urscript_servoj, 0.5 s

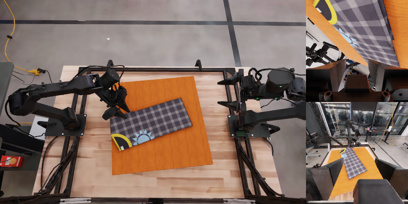R joints -3 35 64 -47 4 1, 25 -240 374, 12 94 -33, 99 -13 0, 80. L joints 24 70 48 -35 44 11, 8 150 182, -47 -65 -60, 87 -20 -46, 41. Camera -307 19 1024, 41 0 -91, 1 -100 0
servoj([-0.0506, 0.6091, 1.1097, -0.8277, 0.0759, 0.0221]) # right
rq_move(0) # right
servoj([0.4249, 1.2201, 0.8328, -0.6027, 0.7607, 0.1964]) # left
rq_move(123) # left

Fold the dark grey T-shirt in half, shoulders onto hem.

servoj([0.3333, 1.1303, 0.7189, -0.5868, 0.8299, 0.5053]) # left
rq_move(122) # left
